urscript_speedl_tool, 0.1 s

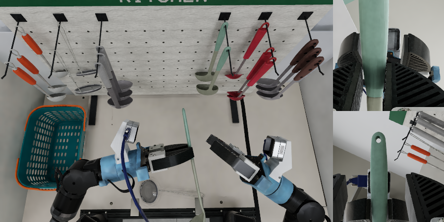R 111 469 83, -82 -22 54, 4 90 43, 46. L 50 478 69, 97 -8 22, 2 -91 -41, 17. Camera 1021, 1 95 32, 100 -1 0

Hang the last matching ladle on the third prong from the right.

speedl(in_tool([0.000, 0.000, 0.000, 0.00, 0.00, 0.00]), a=5) # right
rq_move(131) # right
speedl(in_tool([0.000, 0.000, 0.000, 0.00, 0.00, 0.00]), a=5) # left
rq_move(255) # left
